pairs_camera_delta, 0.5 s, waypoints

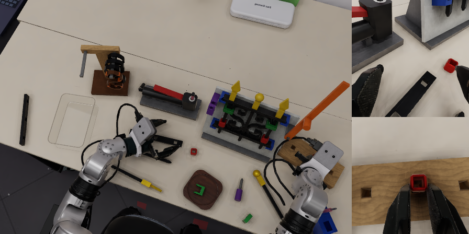R 374 118 901, 45 -24 86, 76 60 -23, 18. L -19 49 915, 86 -24 45, 45 78 -44, 82. Camera 922, 0 -36 -93

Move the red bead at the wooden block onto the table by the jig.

R: position x=-4 y=-12 z=-35 rotation rx=+2.2 ry=+1.3 rz=+0.3 grip=-12 | L: position x=+0 y=+0 z=+0 rotation rx=+0.0 ry=+0.1 rz=+0.0
